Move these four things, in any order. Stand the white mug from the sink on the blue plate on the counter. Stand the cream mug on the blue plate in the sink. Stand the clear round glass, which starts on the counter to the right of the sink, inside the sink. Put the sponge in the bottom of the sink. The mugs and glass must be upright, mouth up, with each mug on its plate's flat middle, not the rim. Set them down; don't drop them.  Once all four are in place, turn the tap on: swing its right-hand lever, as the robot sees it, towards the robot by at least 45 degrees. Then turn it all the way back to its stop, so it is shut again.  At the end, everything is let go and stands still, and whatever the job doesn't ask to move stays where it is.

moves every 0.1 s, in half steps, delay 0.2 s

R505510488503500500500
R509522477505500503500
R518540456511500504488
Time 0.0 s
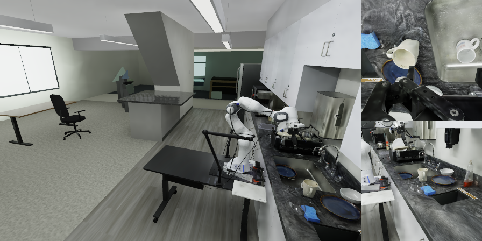C518 R738677585511594467551523583087e629608668

R525552437514500504488
R533556425517500504492
R539558420518500506492
R544558418518500506492
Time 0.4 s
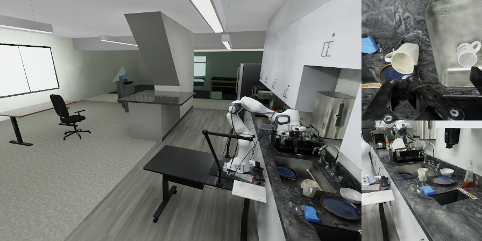C518 R739684579509596472552520583075e635605664

R545556420518498506493
R545556417518498506491
R545556417518500503491
R545556417518500503495
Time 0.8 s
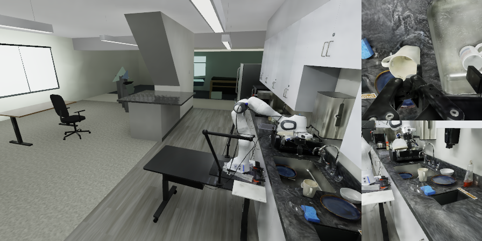C518 R743693570505598480551515584064e647601654

R545556417518500503492
R543554421517498504492
R543548427514498504494
R538540436513498502500
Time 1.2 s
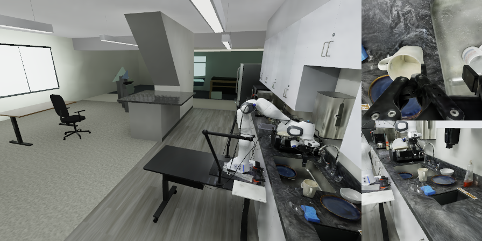C518 R746703560502599489552509585049e660600645

R533530446510498502494
R527522454508500501494
R520514462508500501494
R515510469508500501500
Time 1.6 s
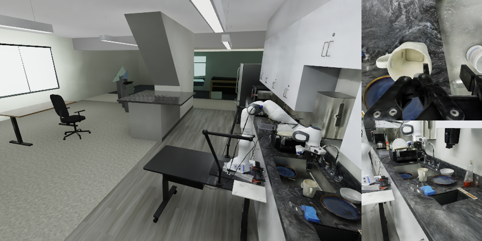C518 R750709552500600493552506585043e671602637

R514508473508498501500
R511506475507498502500
R510506478507498502500
R509506479508500501500
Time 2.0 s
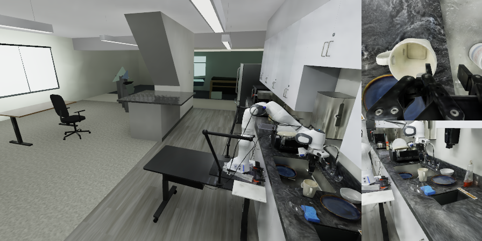C518 R752712549499600495552505585043e675603634

R509502482507500499500
R506498485
R504496489
R504494492
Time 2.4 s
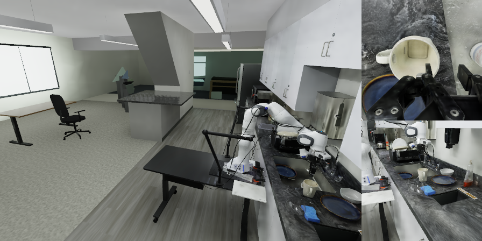C518 R753713547499600496552504585043e678604632

R503492495
R502494493
R502496496
hold
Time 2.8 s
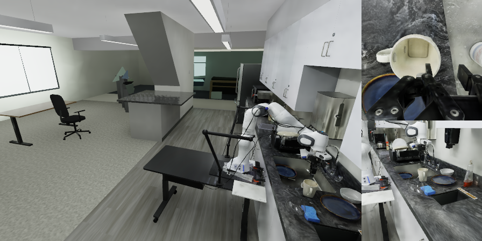C518 R753713547499600498552502586043e679605632

hold
hold
hold
hold
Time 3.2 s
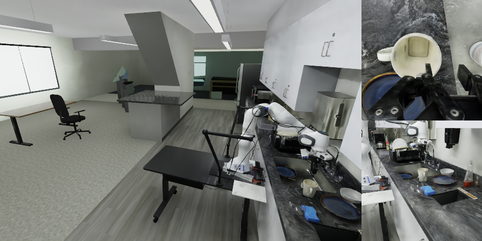C518 R753713546499600499552502586043e679605631

hold
R500514503
R498528504
R498558504
R498582504
R500588503
R498580501
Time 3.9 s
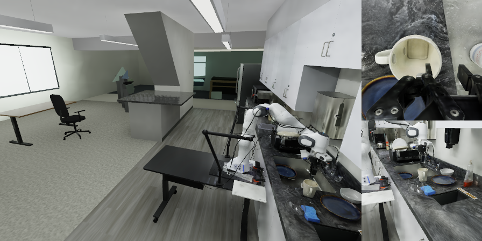C518 R753718547498600500552501586043e681606630

R500564500
R500538500
R501518502
R501506502496500495460
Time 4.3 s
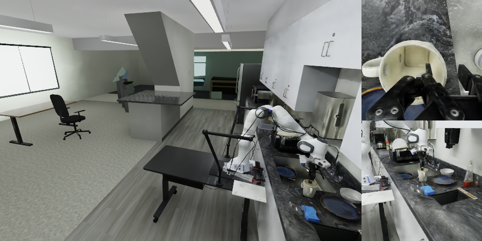C518 R753728547497600500552501586043e685608628

R501502502496500495460
R501502502496500495460
R501502502496500495471
R500502503497500497481
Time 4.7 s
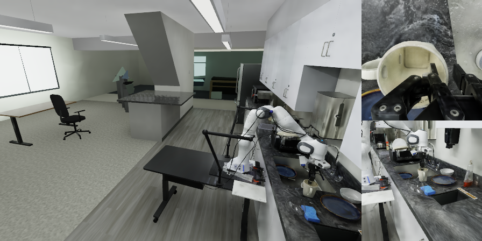C518 R753729546497600500552502586019e686608627

R497500505497500497491
R498502507499500498492
R498502507499500498492
R500502506500498500492
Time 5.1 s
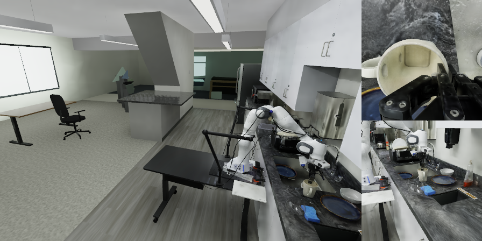C518 R753729546499600498552502585008e685608627

R500502506
R500502506
R498502504
hold
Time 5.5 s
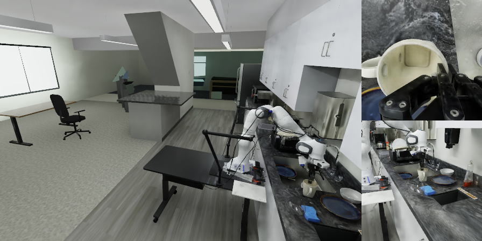C518 R753729546500600498552502586008e684607628

R498484501
R498464501
R498446501
R497428500
R496432493
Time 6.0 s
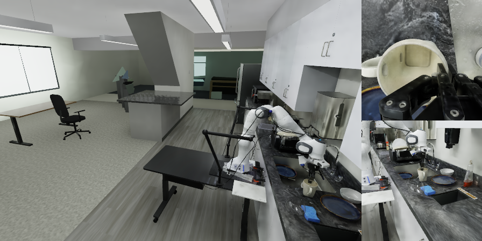C518 R753728548500600499551501586008e684607628

R495442488
R496456485
R497468484
R496472483
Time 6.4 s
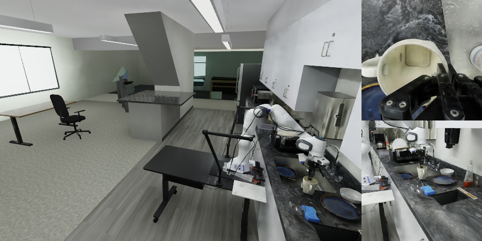C518 R753723549501600499551500586008e681606630

R496474483
R497474481
R498480486
R499488490
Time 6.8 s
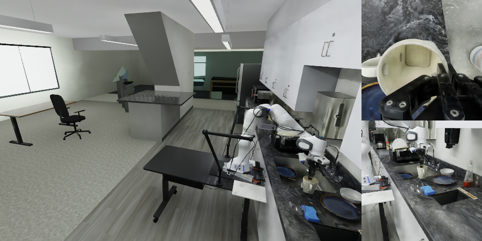C518 R753721548500600499550501586008e681606630

R499496496
hold
R500504500
R501504502
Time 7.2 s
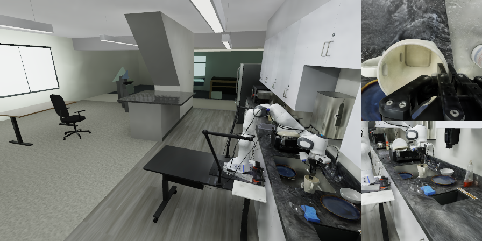C518 R753719547499600498551502586008e681605630

R501504502
R501504502
R501504502
R501504502
R501504502
R501504502
hold
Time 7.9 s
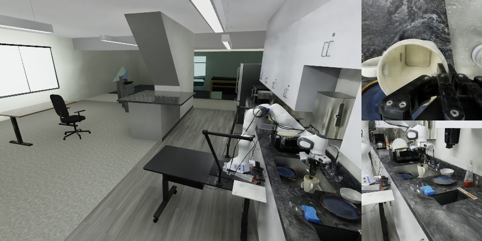C518 R753719547499600498551502586008e681605630

hold
hold
hold
hold
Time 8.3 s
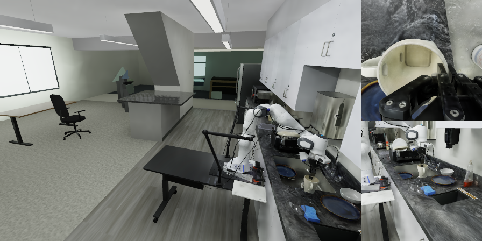C518 R753720547499600499551502586008e681606630

hold
R506500516
R509500532500502500492
R515500561500504500492
R517500582499506498492
R516496596
R517492604499504496492
R515490605498504494492
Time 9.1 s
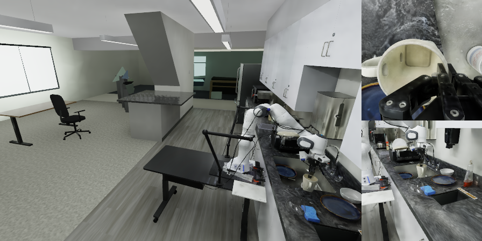C518 R756721556497600499553502584008e680605633

R514490601498506494492
R514492601496506495492
R514492601496506495492
R515494598496504495492
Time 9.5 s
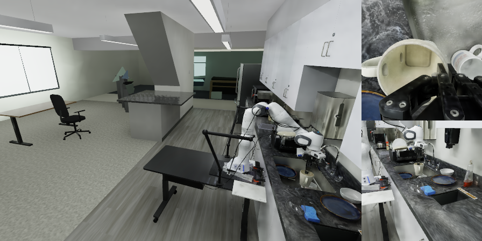C518 R759721570497600500556502583008e677603637

R515494598498504494492
R513494596498504494492
R514494593499506496492
R513494596497506497492
